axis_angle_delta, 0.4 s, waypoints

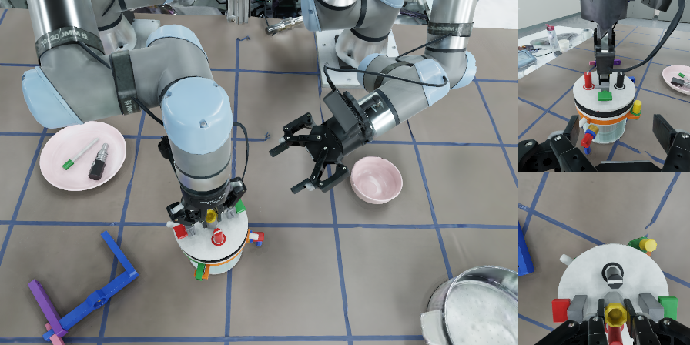R 606 -38 166, 0 -1 -100, -45 89 0, 24. L 530 92 205, 39 -82 -41, -90 -44 2, 82. Camera 876 14 801, -50 5 -86, 1 100 5

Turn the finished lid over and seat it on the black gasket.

right position: 0.0 0.0 -0.8; rotation: 0.71 -0.42 0.57 0.7; gripper: 0.0
left position: 0.0 -0.1 -0.1; rotation: 0.19 0.70 -0.69 0.4; gripper: 8.1
